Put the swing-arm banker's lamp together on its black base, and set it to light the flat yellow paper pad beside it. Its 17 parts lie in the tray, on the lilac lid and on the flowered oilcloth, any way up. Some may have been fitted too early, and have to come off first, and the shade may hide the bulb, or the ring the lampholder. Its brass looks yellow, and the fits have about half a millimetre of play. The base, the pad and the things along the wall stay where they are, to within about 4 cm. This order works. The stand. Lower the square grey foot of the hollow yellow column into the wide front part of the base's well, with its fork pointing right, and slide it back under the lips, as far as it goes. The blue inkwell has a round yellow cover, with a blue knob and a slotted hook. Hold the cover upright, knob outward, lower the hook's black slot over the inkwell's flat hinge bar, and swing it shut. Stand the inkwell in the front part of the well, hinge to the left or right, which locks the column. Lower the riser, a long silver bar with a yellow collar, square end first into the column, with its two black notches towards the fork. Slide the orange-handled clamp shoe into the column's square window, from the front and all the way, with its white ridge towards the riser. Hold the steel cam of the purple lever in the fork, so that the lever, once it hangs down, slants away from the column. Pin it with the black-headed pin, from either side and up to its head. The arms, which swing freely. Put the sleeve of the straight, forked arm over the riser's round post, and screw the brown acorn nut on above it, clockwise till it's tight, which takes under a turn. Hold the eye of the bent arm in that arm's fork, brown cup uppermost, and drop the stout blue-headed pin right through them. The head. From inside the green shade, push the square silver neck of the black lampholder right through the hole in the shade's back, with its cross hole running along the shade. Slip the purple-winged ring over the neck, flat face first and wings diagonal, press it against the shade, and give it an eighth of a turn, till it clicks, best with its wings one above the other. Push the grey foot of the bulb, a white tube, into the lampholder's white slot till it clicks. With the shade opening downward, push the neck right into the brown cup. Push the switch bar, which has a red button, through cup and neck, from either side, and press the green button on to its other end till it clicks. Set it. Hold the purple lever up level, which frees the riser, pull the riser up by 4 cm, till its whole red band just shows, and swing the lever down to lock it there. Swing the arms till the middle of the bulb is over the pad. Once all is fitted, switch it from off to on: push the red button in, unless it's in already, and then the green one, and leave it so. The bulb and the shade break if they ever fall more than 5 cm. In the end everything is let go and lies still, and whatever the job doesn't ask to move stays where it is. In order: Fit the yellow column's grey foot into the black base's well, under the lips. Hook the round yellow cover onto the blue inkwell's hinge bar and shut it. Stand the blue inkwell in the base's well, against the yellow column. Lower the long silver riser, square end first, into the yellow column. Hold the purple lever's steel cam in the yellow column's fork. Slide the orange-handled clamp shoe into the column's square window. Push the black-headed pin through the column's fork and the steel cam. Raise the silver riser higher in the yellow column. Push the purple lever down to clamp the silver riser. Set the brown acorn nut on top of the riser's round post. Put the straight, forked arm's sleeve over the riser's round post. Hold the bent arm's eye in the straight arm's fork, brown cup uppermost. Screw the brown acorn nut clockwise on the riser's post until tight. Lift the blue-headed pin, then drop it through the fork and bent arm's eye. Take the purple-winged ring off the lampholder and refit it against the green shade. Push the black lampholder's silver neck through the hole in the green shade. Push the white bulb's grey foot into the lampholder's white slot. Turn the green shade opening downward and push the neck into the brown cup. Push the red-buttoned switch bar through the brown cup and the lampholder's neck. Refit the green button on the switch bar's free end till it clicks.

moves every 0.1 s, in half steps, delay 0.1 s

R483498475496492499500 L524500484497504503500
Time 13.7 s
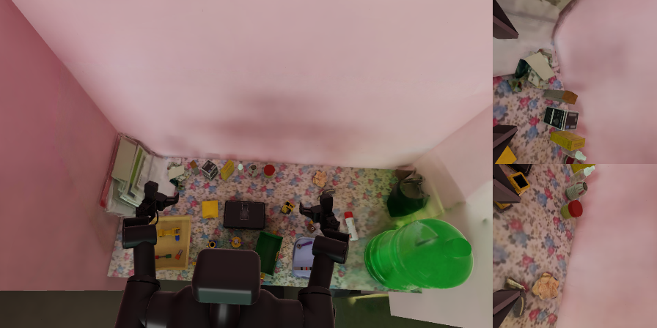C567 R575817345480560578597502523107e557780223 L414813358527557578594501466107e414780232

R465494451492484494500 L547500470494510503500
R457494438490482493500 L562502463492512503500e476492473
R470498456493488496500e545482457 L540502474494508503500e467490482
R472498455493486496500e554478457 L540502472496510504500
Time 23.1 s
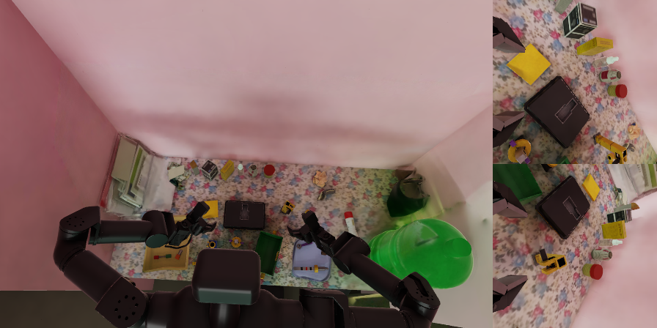C567 R555818320453568556577501564073e617727233 L460816323539579547571506430074e372719283

R518548549516472516477 L496510459497530523471
R517548551517470517488 L493512459496530524483
R509550551514474514500 L494510460496530524495
R496548552513480510500 L494510460497530525500
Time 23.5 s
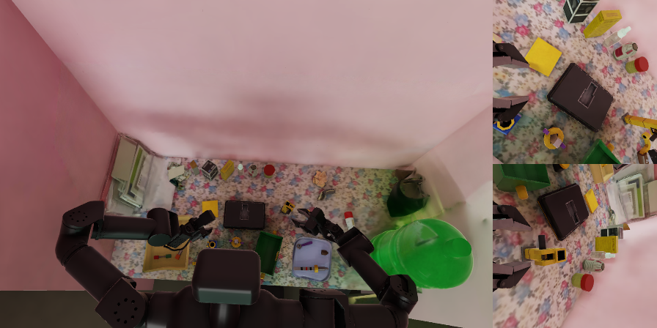C567 R558828329433556550560501580045e611743237 L458819315534587536553514417040e375716287

R493526535507490504500 L496512459497530523500
R497508517 L496512459496530524500
L493514459496530524500
L494512460496530524500
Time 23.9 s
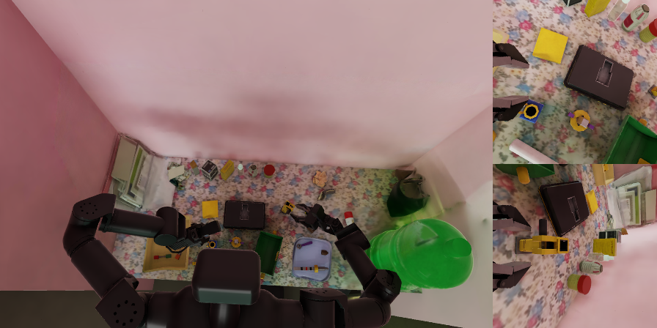C567 R558832335429551548555499583045e604752242 L457822306525593527532519407040e381714294

L491512458496530524500
L494512458496530524500
L493514456496530524500
L493514459496530524500
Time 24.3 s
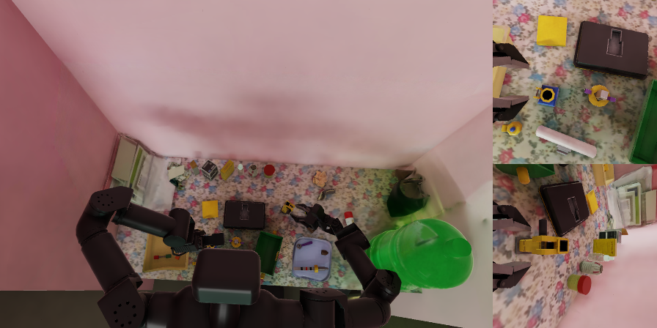C567 R557833335429552547555499584045e604752242 L455824298513597521509520402040e392713301

L493514456496530524500
L491516458496530524500
L491516455494530525500
L491516458494530525500
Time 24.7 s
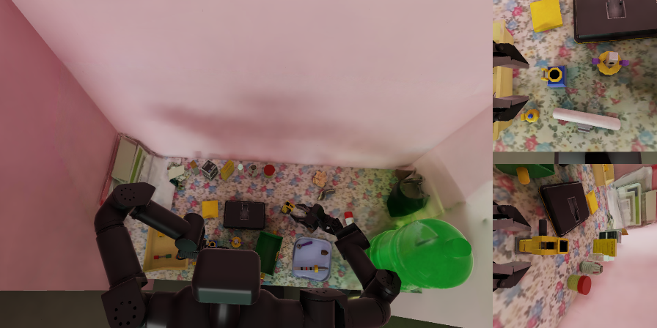C567 R557833335428552547555499584045e604752242 L453827290500599517486516402040e405714308

L494516458496532524500
L493514456496530524500
L491514458494528523500
L494514466496524518500e549544498
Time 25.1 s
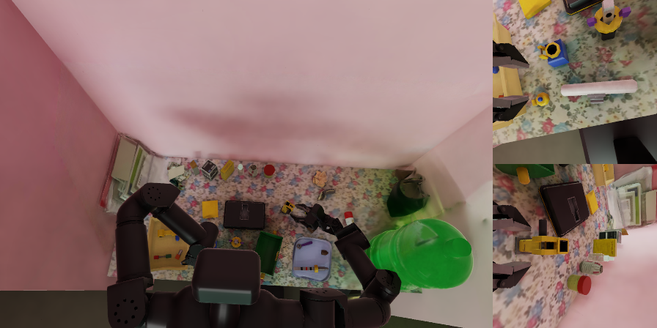C567 R557833334428552547555499584045e604752242 L451829282486598515464509407040e421718311

L494510472497520514500e533546493
L499514473496512510500
L499514484497508508500
L496514490499508507500
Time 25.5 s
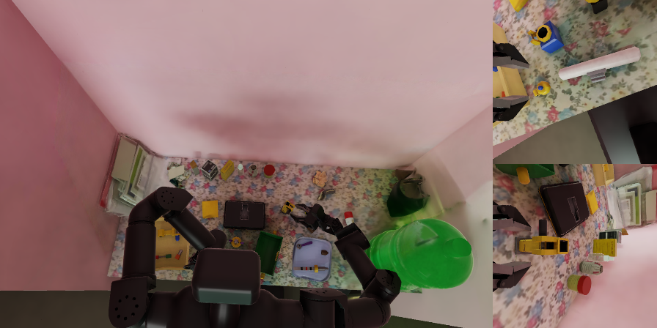C567 R557833334428552547555499584045e604752242 L450832278478596515453503412040e428725311

L493514490499508504500e504526493
L493514490499508504500e501528493
L496512487497506506500
L499508493
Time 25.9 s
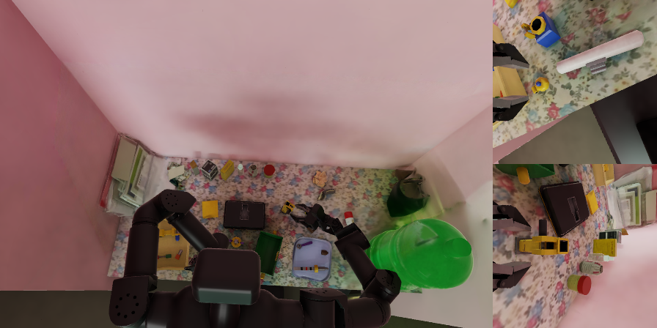C567 R557833334428552547555499584045e604752242 L449834276475596516448501414040e430729310

L499504496
hold
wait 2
R477514511500502503500 L497506500501486504500
R455528526 L497512503503472508500
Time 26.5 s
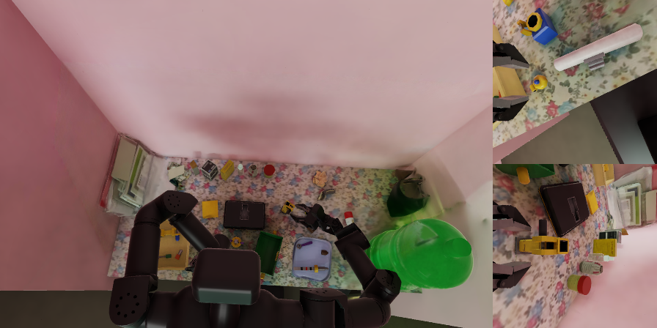C567 R556834335429551548555500583045e602754243 L448835276472595515450499413040e432730309

R449528528 L501516504503466508500
R462522527501502501500 L501516504503466508500
R477514520 L501514504503466508500
R483510511 L501514504503466508500e487526490
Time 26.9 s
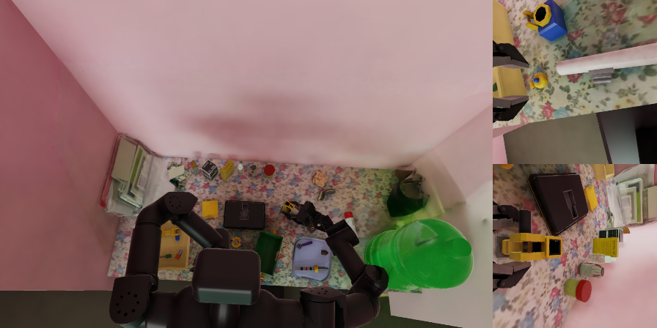C567 R549838340428551548556500583045e597758247 L447837276464593509470498405040e432732308

R494504508500502500460 L503516506503466508500e486530489
R499502504500502500460 L500518500501464507500
R501500501500500500467 L499520501503466508500
R500500500500500500476 L494524503503468508500
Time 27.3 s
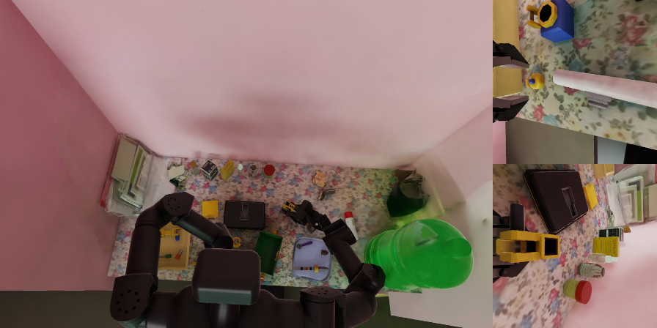C567 R547839341428551548556500583024e596760248 L448841277456590500498499400040e430737306

R500500500500500500476 L492524503503480506500e482530484
R500500500500500500476 L490520499501492501500e477532483
L491518492
L493514496
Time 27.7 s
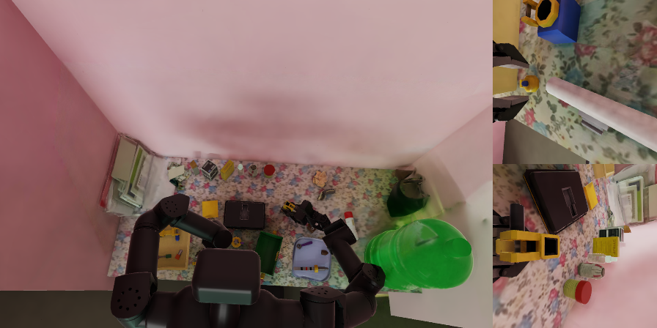C567 R547839341428551548556500583024e596760248 L446845277454589498506501400040e428741305

L493514499
L494508497
L494508497
L493510499e490518490
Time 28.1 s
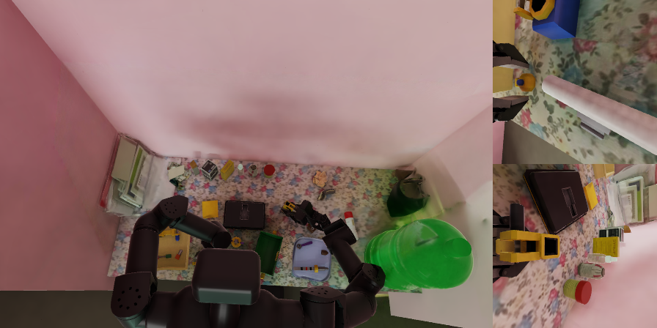C567 R547839341428551548556500583024e596760248 L445847277454589498506501400040e427743304

L496508499e490516490
L499504496
L500500500500498500461
L499500501500500500461
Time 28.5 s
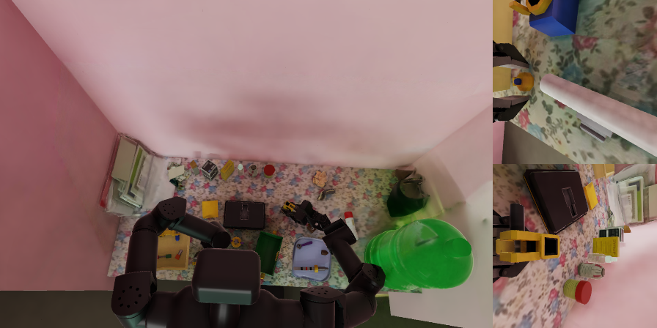C567 R547839341428551548556500583024e596760248 L445848277454589497506500400034e426744303

L500500500500500500472
L500500500500500500475
L500500500500500500475
L500500500500500500475
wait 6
R497472500 L500472500
R496444499 L501444501500498497490
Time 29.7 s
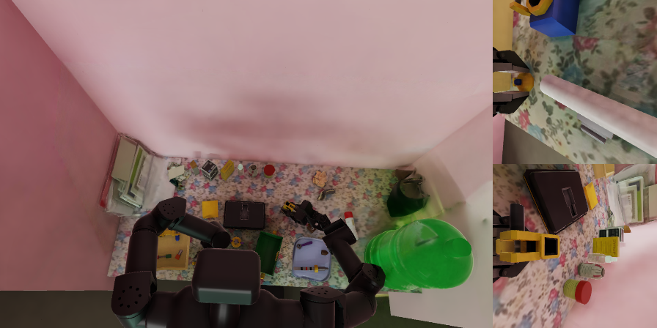C567 R547839341429551548556500583024e596759248 L444847277454589497506500400026e425744303

R469450494503490500490 L504448513500500486490
R442472490501480499490 L506466520501502476490
R429484489500478500490 L504474516500500475490
R426484494501480501490 L504482510500500475490
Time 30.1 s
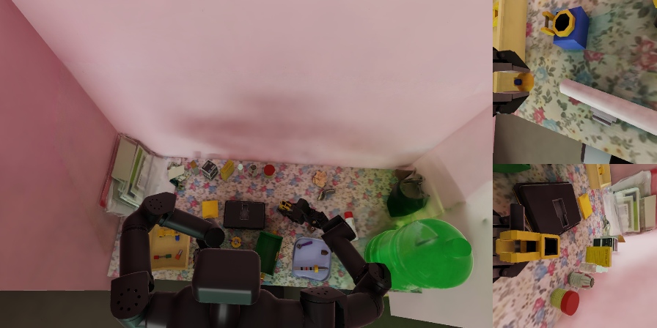C567 R538831339425551541548500588024e599756248 L446838279466594497505499400026e414738304

R426492492501478501490 L506490511500500475490
R421492492501476501490 L506492508499500476490e445472493
R452494497501486501490 L503494506500500486490e470474499
R452494497501486501490 L501492510501502484490
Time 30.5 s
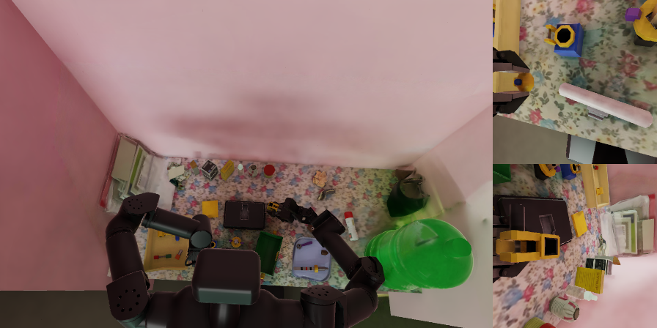C567 R526830337420551531536500593024e596758252 L447837280480598497505498400026e404734302

R438496492500482500490 L504496510500502477490
R421492492500478500490 L503492511500500475490
R450492496501484501490 L501492507501498484490
R450492499501486501490 L500494506500500486490
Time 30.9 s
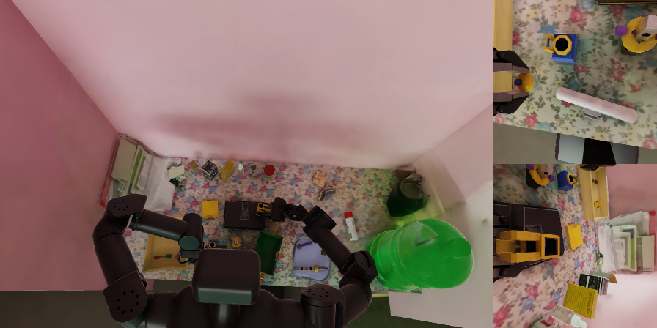C567 R513829335416550520523500597024e591760257 L448836282495600498504498400026e393730298

R442498493500482500490 L506496508499502479490
R421492489501476501490 L503492511500500475490
R450494496501486501490 L499494507501498484490
R463508500500490500490 L500494508500500480490
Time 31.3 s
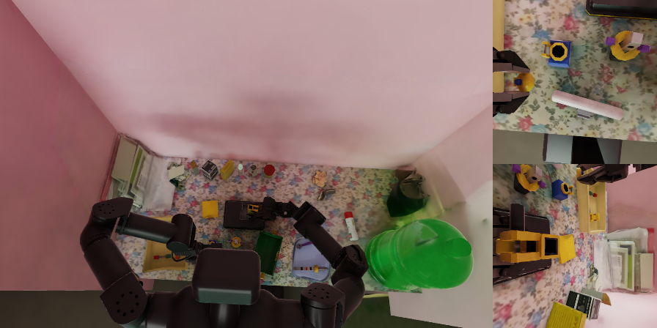C567 R503829333414551510512500599024e586762261 L449836284508600498502498400026e386727294

R466528497500490500490 L510492513499502467490
R472518497501492501490 L503490514500500463490
R492506500 L501490516500500463490
R501498504 L500492514499500462490
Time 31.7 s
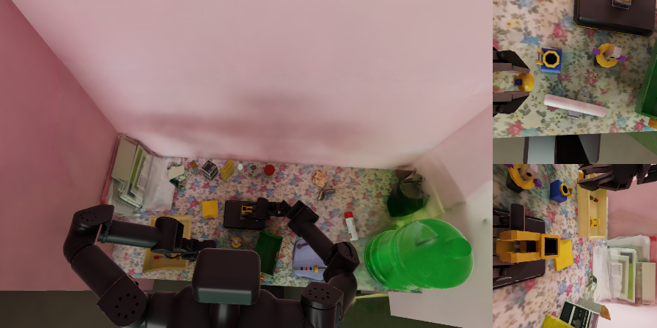C567 R498833332414551506507500600024e581764264 L452834287535594497499497400026e374723285

R500496503 L499494518500500463490
L497496517499500465490
L500496514499502465490
L499496516499500465490
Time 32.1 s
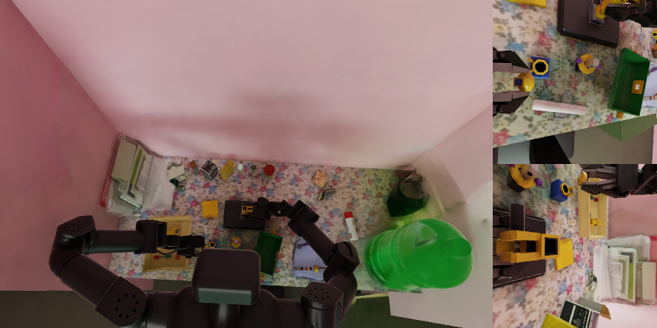C567 R498833333414551506507500600024e581764264 L454831291559580496496498400026e368723276

L500498514500500463490
L501498516500502463490
L503498511497504463490
L506498511499502465490
